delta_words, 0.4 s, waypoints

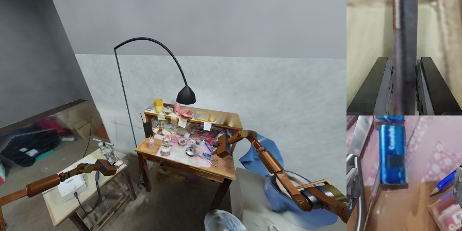R 308 680 591, -43 86 29, 34 -14 93, 46. L -475 857 571, 37 77 51, 81 0 -58, 10. Base. Camera 875, 0 52 85, 100 0 0

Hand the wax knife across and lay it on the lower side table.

R left 1 down 9 away 1 tipnear 2 tipleft 1 close 10 L right 1 down 1 tipaway 0 open 13 B500500500
